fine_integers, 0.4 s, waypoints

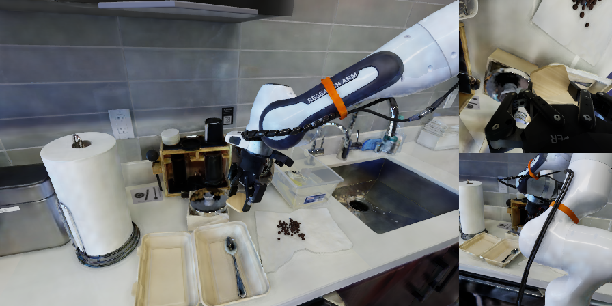R 644 165 117, 2 28 -96, -100 9 1, 71. Camera 246 501 550, 71 -53 -46, -58 -81 3
64368,16516,11675,-19736,21565,2926,7113

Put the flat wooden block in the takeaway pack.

60187,24529,10429,-17362,24192,1772,3087
